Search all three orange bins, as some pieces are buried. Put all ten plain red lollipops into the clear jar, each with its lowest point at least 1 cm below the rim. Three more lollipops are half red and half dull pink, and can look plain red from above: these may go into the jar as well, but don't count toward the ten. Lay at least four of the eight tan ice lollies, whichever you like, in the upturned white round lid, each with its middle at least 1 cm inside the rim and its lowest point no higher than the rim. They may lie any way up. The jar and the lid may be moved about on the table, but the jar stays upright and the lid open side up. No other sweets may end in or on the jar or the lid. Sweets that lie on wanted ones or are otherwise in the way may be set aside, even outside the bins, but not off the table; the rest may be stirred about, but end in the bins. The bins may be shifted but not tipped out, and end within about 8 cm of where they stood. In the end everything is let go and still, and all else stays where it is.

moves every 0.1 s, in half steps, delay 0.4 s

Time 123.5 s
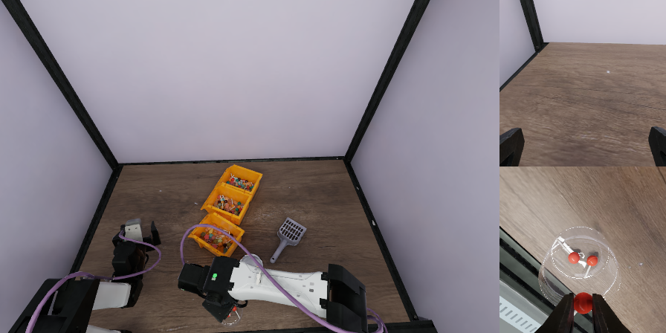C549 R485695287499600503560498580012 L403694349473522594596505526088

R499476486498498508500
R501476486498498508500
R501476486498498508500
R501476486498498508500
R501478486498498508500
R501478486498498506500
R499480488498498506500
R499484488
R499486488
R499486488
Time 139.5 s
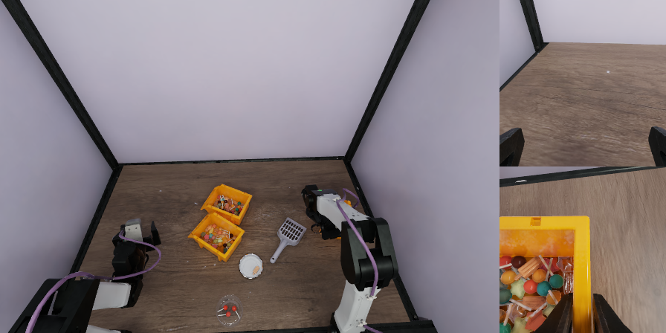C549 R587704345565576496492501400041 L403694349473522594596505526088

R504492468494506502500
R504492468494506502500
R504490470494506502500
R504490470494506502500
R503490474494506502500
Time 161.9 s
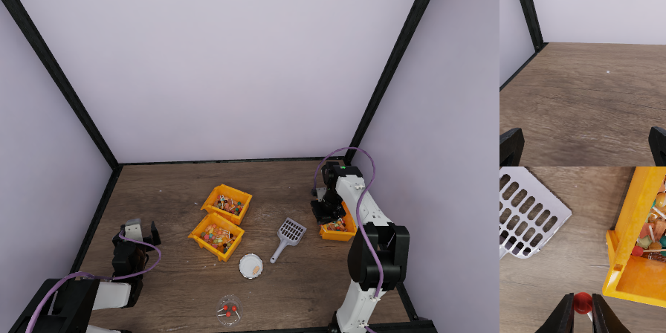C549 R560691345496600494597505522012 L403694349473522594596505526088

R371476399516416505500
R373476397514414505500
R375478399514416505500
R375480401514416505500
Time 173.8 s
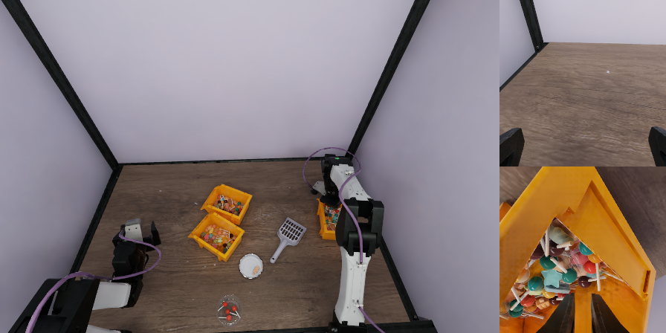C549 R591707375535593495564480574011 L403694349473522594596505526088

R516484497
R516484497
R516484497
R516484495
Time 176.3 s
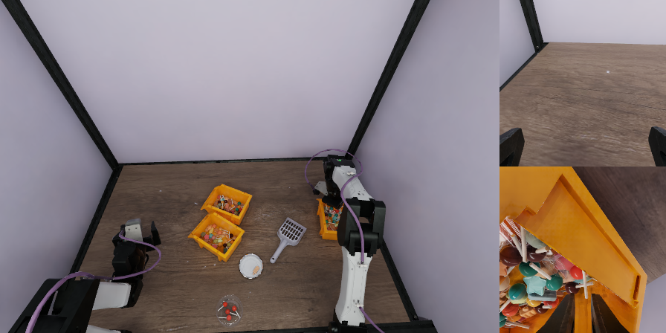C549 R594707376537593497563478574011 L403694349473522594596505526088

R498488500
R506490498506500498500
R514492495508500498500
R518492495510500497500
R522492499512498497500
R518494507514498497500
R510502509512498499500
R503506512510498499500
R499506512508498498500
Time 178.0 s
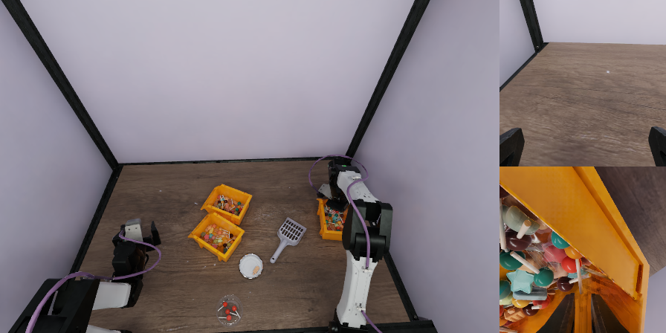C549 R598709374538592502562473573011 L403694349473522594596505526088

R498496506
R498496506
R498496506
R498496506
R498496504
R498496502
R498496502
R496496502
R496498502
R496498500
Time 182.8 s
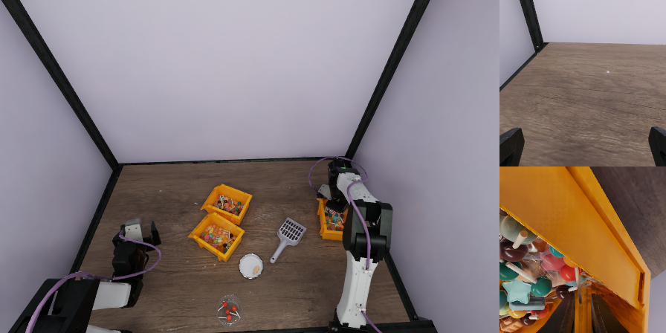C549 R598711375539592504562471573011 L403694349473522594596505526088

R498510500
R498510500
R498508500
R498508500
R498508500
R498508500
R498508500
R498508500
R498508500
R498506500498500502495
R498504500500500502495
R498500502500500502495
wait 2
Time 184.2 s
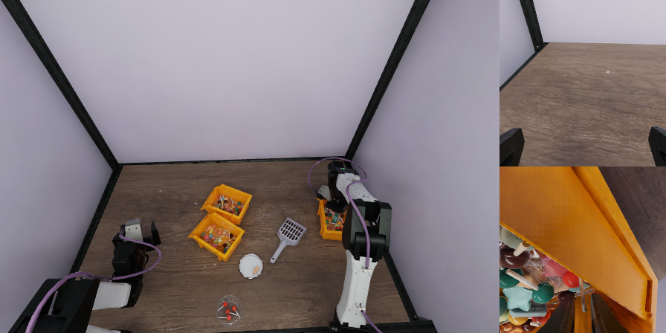C549 R598712375538592503562472573008 L403694349473522594596505526088

hold
hold
hold
hold
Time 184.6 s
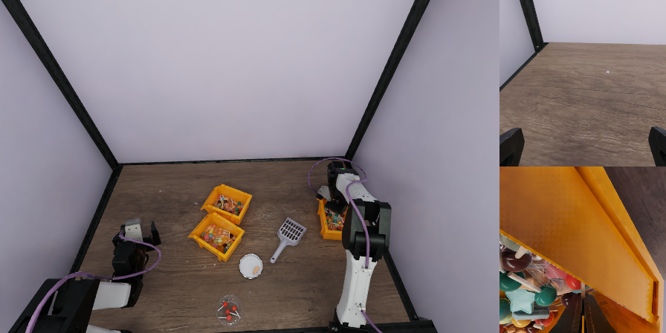C549 R598712375538592503562472573001 L403694349473522594596505526088

hold
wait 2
R496490500
R496482500
R492464500
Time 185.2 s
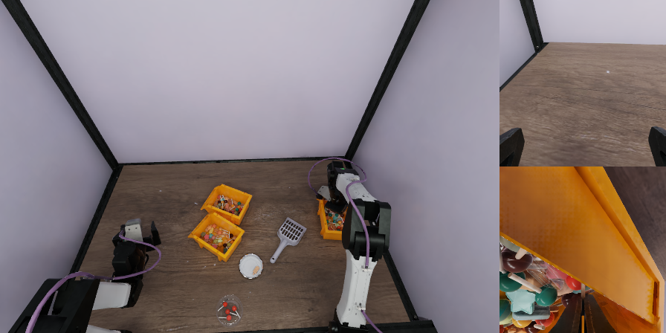C549 R598712375538592502562472573001 L403694349473522594596505526088

R492446500502500498500
R490440497
R488440495
R486450491
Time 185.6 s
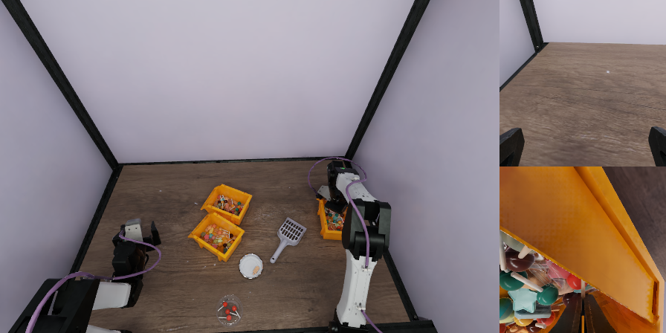C549 R597712375537593502562473573001 L403694349473522594596505526088

R487456489
R471462476504504496500
R458464468506504496500
R450466459508504496500
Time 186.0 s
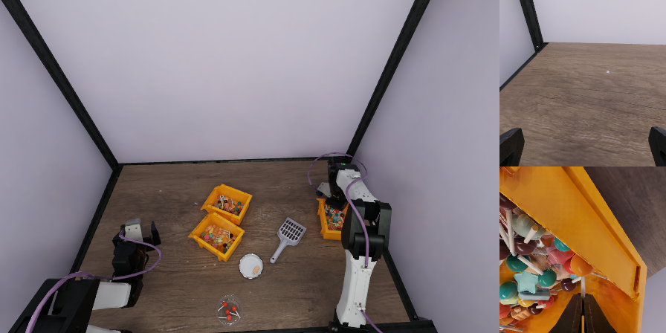C549 R596707376537593502562474574001 L403694349473522594596505526088

R450468455508504496500
R472484470508506496500
R491500485510508497500
R502520494510508495500
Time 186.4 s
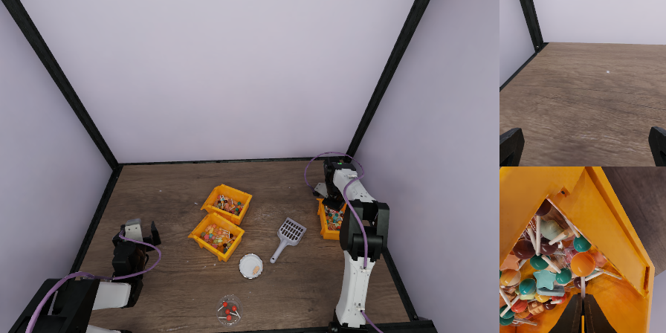C549 R590707372537593501561476576001 L403694349473522594596505526088

R504536496508506496500
R504534496506506496500
R502528498506504498500
R500520498506504498500
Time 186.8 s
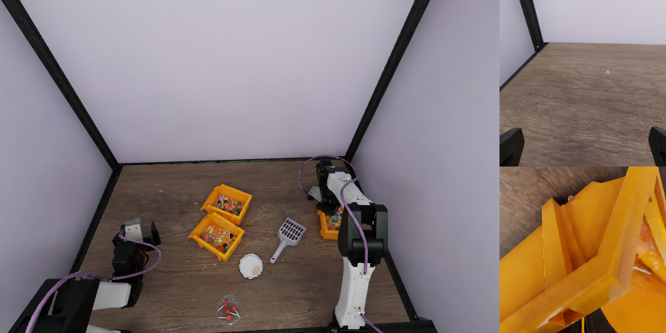C549 R586707369537593501561475575001 L403694349473522594596505526088

R500518494
R500514492502504498511
R501514490502504500511
R499514488500504500509
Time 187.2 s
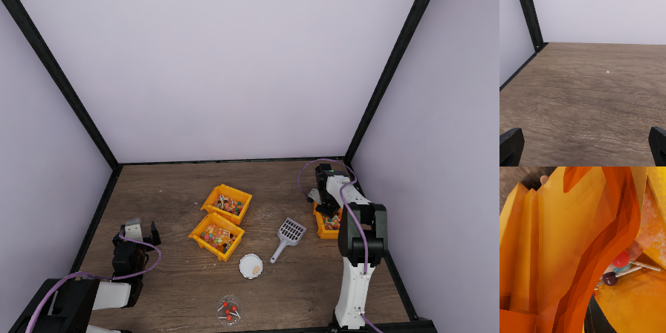C549 R587710369538592503561472574001 L403694349473522594596505526088

R499514484
R501512482
R501512482
R501512482
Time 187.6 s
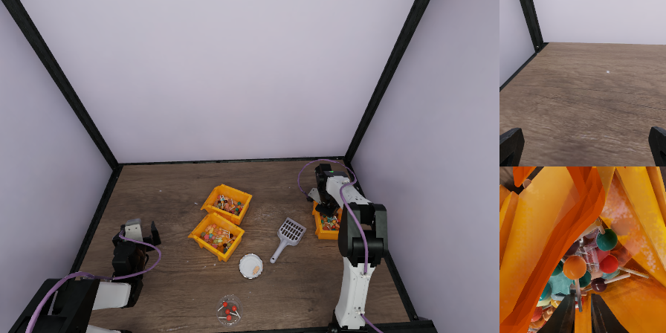C549 R587710371538592505561471573011 L403694349473522594596505526088

R501512482
R501512482
R501510482
R501510482
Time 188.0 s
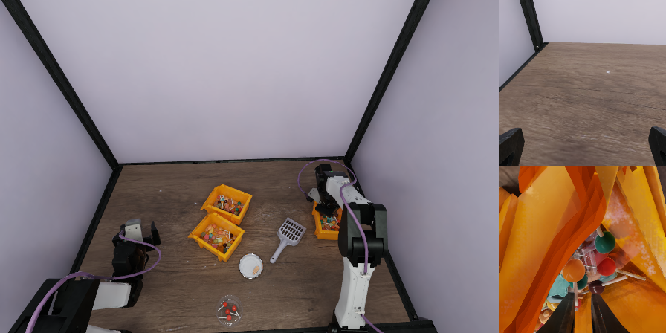C549 R587710371538592505561471573011 L403694349473522594596505526088

R501510482
R501510482494502498500
R501510482494502498500
R501510482494502498500
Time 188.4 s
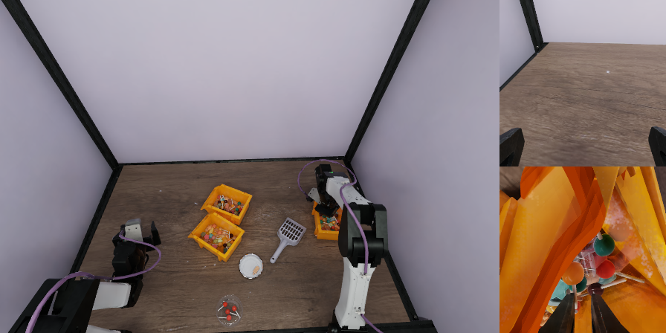C549 R587711371538592506562470572011 L403694349473522594596505526088

R501510480494502498500
R501502480494502498500
R503494480494502498500
R503470482494500498500
R503448484
R503414484
R503382490
R502366500
R502364500506500496500
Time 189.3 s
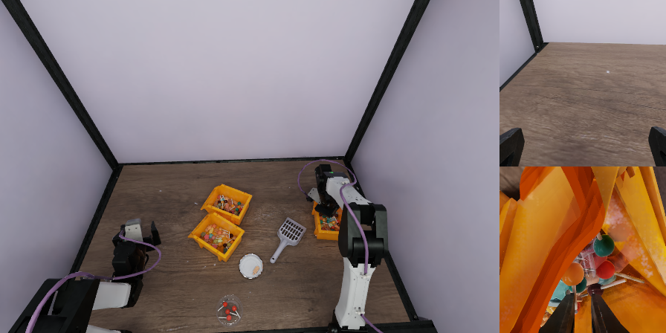C549 R587711370537593505562471573011 L403694349473522594596505526088

R505392490504504498500
R505416484502508498500
R509442484504524500500
R511458489508540502500
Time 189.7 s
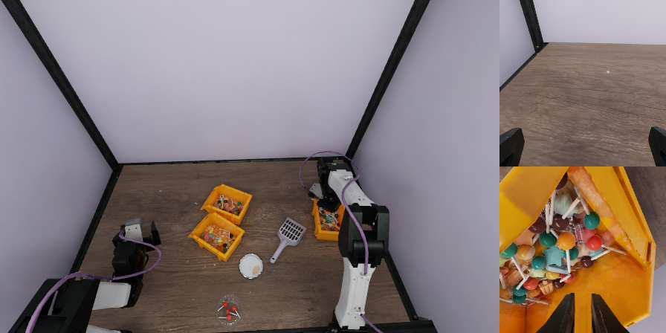C549 R586699371537593503562473573011 L403694349473522594596505526088

R514472493512560505500
R518490493510574507500
R521502489508572506500
R519504487506564506500
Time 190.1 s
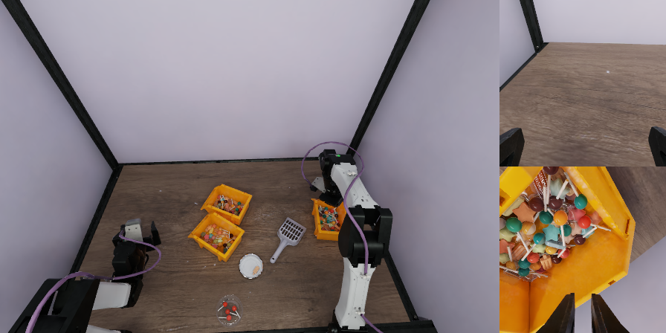C549 R586691370537593501567473569011 L403694349473522594596505526088

R517510485504544502500
R517514489504528502500
R523534491502516500500
R529558490500510500500
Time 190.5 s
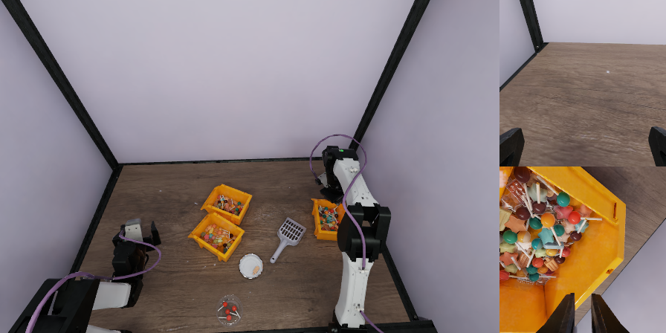C549 R588692369533594492585473545011 L403694349474522594596505526088

R530564494500506500500
R532558502504504500500
R527538512508502498500
R521530513508500498500
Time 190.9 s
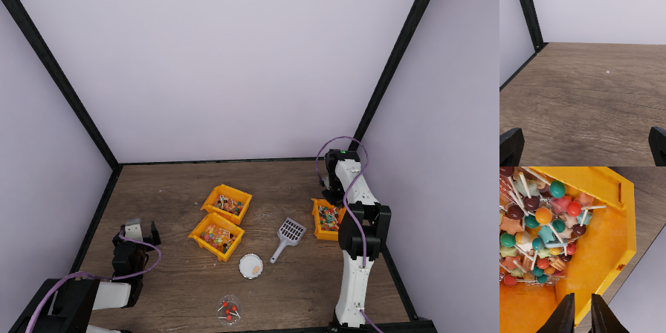C549 R590698366531594486590475536011 L403694349473522594596505526088

R517516511506498498500
R516508509
R516502507
R514500505
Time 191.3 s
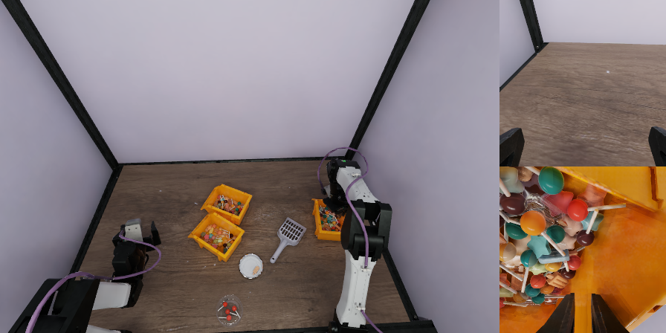C549 R592706364530594485591476534011 L403694349474522594596505526088

R514500503
R514500503
R514500501
R514500501
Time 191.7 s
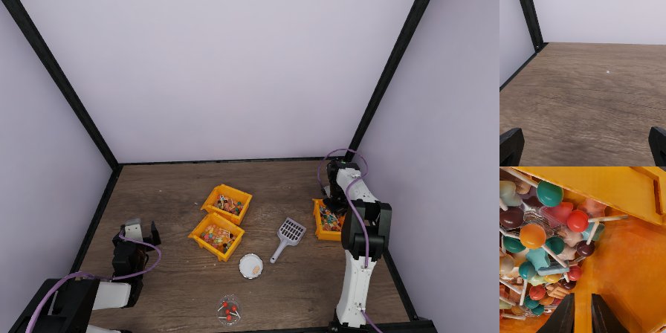C549 R593707365530594486591476534011 L403694349474522594596505526088

R514500501
R514500501
R514500501
R514500501
R512498501
R510498501
R506498500
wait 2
R500488500
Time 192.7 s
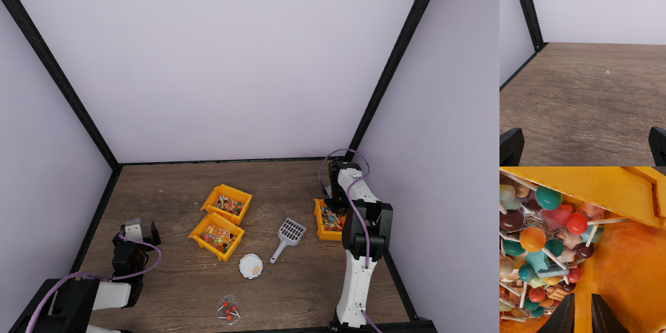C549 R594707366530594487591476534011 L403694349474522594596505526088

R496476502502500496500
R488448505506500496500
R481420511510500495500
R473394517516508495500
R467378516520514493500
R465392510526534493500
R468412502530550496500
R476436497536570498500
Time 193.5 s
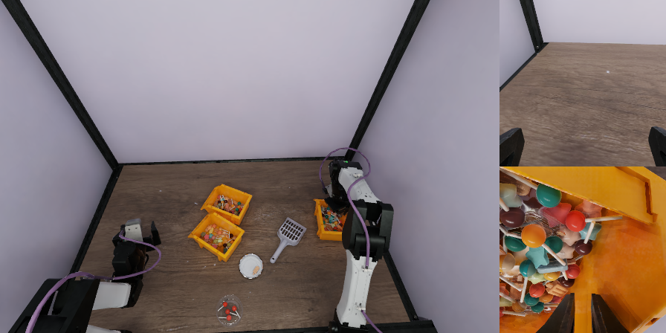C549 R594704366530595488591475534011 L403694349474522594596505526088

R482448501542584498500
R480452507550592501500
R477460509552598503500
R475468511552600505500
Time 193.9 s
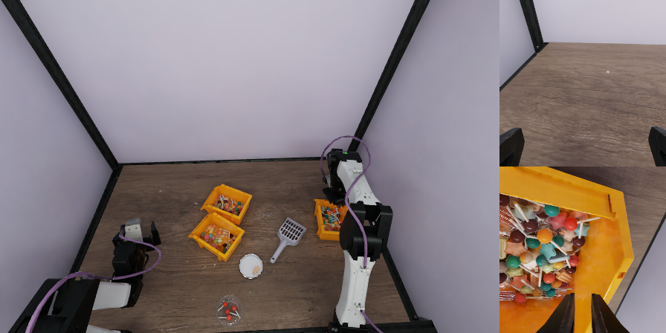C549 R590695369531595492594471516011 L403694349474522594596505526088

R473470517554600507500
R471472520554600509500
R471472518555600511500
R471468520555602513500
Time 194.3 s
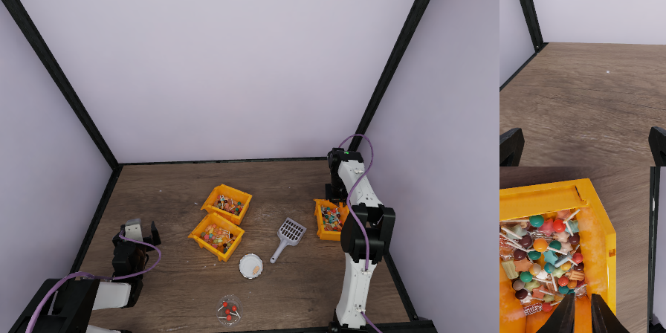C549 R590693369530595495591470471011 L403694349474522594596505526088

R473468521555602513500
R473466525553600515500
R473468523551596515500
R473472521545582514500
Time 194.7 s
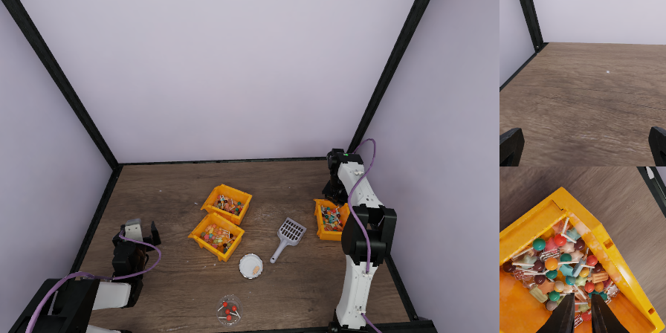C549 R588694370528596500568480430011 L403694349474522594596505526088

R475472517539570512500
R481482517532548510500
R487492517526532507500
R493514518520518505500
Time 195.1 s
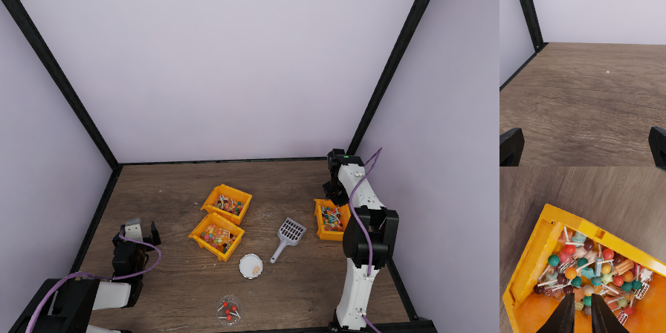C549 R587694372526596505532497405011 L403694349474522594596505526088

R501528522518510503500
R503534526516506503500
R506538528516504503500
R508530529514504503500
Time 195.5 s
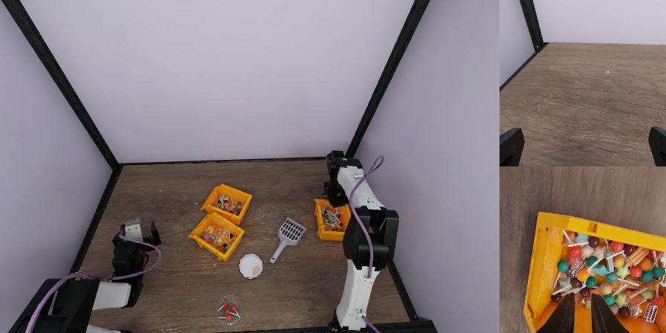C549 R586697372525597508515504401011 L403694349474522594596505526088

R507528522510504503500
R501518518508502502500
R495508514506502502500
R493502510
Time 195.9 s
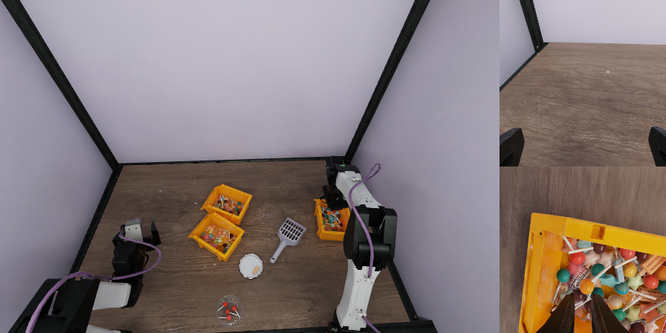C549 R587704374525596511512508401011 L403694349474522594596505526088

R494500508
R494500508
R494500508
R494500506
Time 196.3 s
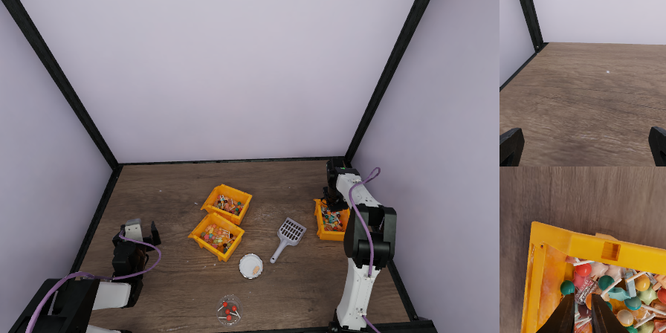C549 R588706375525596512511510401011 L403694349474522594596505526088

R494500506
R494500506
R494498506
R494500506
R494500506
R494500506
R494498506
R494498506
R494500506
R494498506
R496498506
R496498506
R496498506
R496498506
R496498506
R496498506
R496498506
R496496504
R498496504
R498496504
R498496504
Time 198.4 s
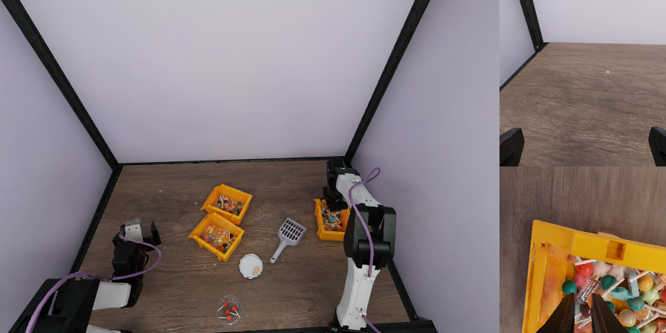C549 R588707376524596513511510401011 L403694349474522594596505526088

R506506504
R512512505500498498500
R516518505
R520518503498496498500
R520518499
R518516497496494498500
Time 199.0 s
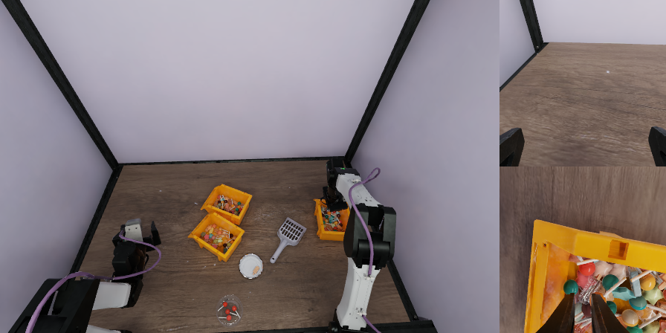C549 R588707376524596514511511401011 L403694349474522594596505526088

R512518497496494498500
R506522494496494500500
R504522492496494500500
R504518492496494500500
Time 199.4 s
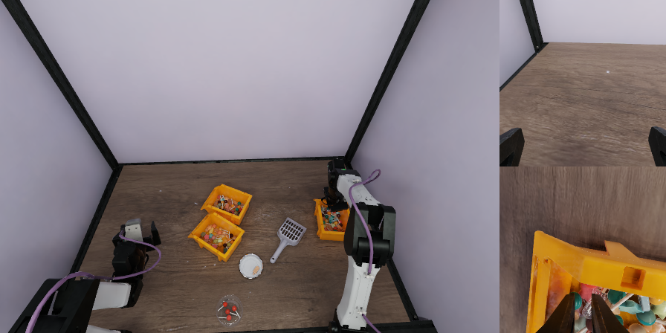C549 R590709377524596514510512401011 L403694349474522594596505526088

R504512492
R504508492
R504506492
R505508490
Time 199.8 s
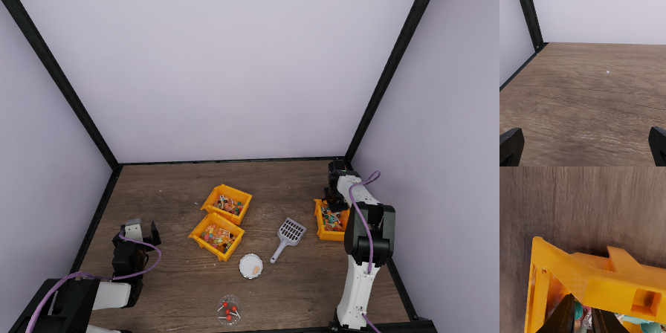C549 R590711378524596514511512401011 L403694349474522594596505526088

R505506490
R505506490
R505506490
R505508490
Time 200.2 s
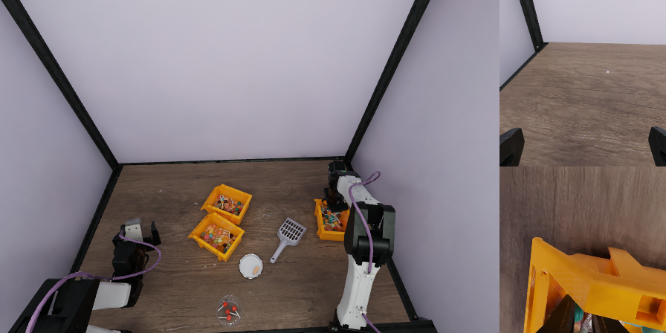C549 R591712378524596514511512401011 L403694349474522594596505526088

R505506490
R505506490
R505506490
R505508490
R505506490
R503506490
R502504492
R502504492
R502504494
R502504494
R502504494
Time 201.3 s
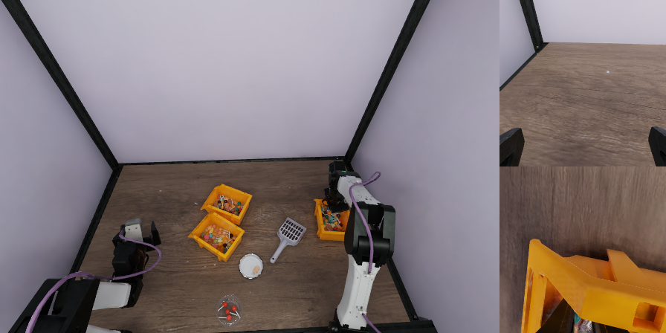C549 R591712377524596514512511401011 L403694349474522594596505526088

R502504494
R502504494
R500504494
R500502494
hold
R500506500
R500512500
R500516500
R500518500
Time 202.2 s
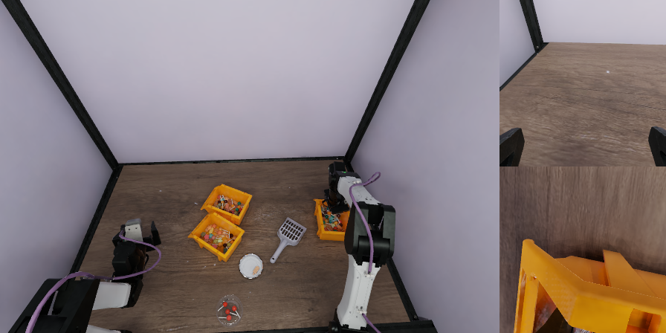C549 R591713377524596513513510401011 L403694349474522594596505526088

R500520500
R500522500
R500520500
R500520500
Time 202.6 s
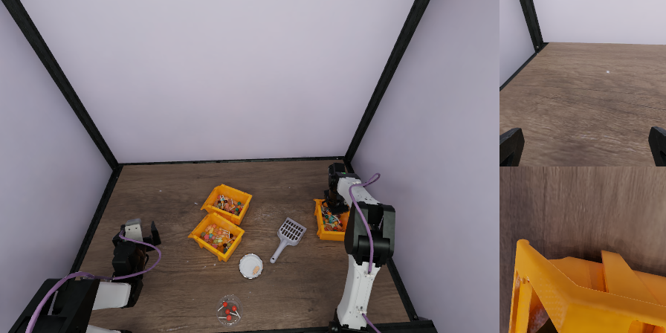C549 R591714376524596513513510401011 L403694349474522594596505526088

R500520500
R500520500
R500520500
R500520500
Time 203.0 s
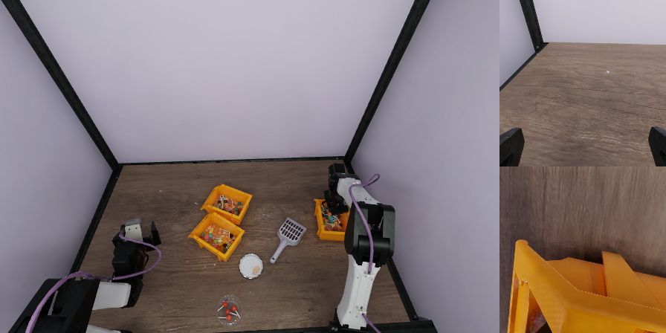C549 R591714377524596513513510401011 L403694349474522594596505526088

R500520500
R500520500
R500520500498500500515
R500520500498500500515
R500518498498500500510
R500508498
R500506498
R500506498
R498514494496500502500
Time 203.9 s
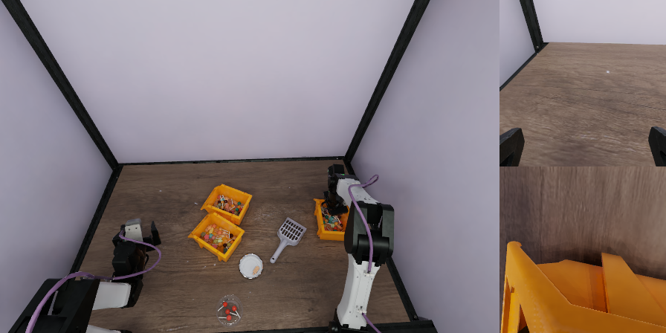C549 R591716377524596513513510401025 L403694349474522594596505526088

R496524492492500504500
R496524492492500504500
R496522492492500504500
R496522492492500504500
R496522492492500504500
R496522492492500504500
R496522492492500504500
R496522492492500504500
R496522492492500504500
R496522492492500504495
R496522492492500504495
R496522492492500504494
R496522496494500504494
R496522496494500504495
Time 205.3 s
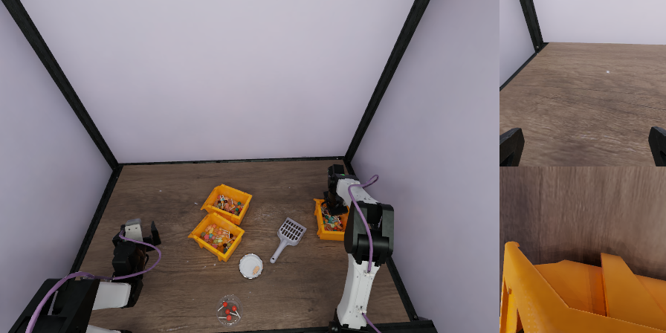C549 R591716377524596513513510401025 L403694349474522594596505526088

R496522498496500504494
R496520500496500502494
R496520500496500502494
R496520502498500502495
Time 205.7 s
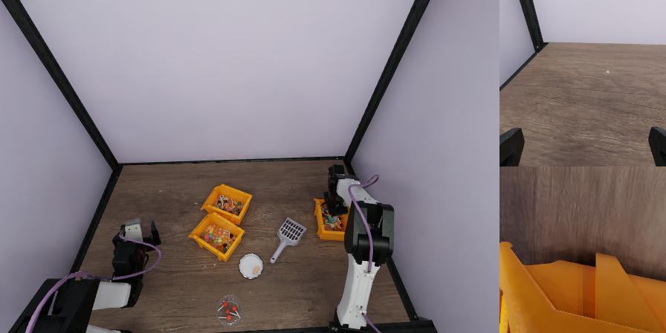C549 R591716375524596511513508401016 L403694349474522594596505526088

R496520502498500502495
R496520502498500502495
R496520502498500502507
R496520502
